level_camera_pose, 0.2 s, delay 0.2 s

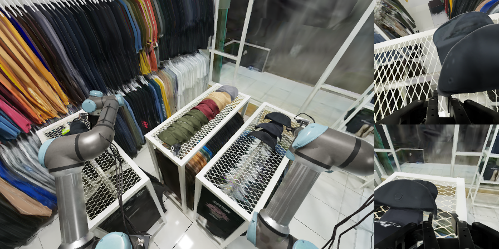R 753 869 763, 39 61 69, 87 1 -50, 37. L -682 867 731, -29 87 -40, -59 17 79, 18. Camera 955, -1 72 69, 100 2 0
R688717441539561569587501450037 L329717433471587460441517579018

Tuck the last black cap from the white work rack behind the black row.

R708698433545562564581502442040 L373707436459585469495532594000
